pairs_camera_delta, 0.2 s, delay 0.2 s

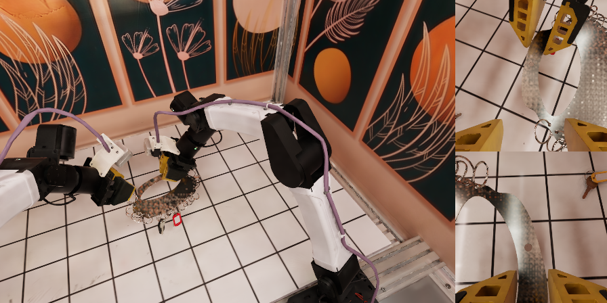R -167 60 778, -63 69 35, -37 -67 65, 21. L -245 77 697, 48 15 87, 73 47 -49, 42. Camera 719, 0 -70 -71

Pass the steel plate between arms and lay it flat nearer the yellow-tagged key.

R: position x=+0 y=+2 z=-3 rotation rx=-0.7 ry=-0.3 rz=+0.2 grip=-21 | L: position x=+26 y=+10 z=+51 rotation rx=+3.1 ry=+0.4 rz=-3.3
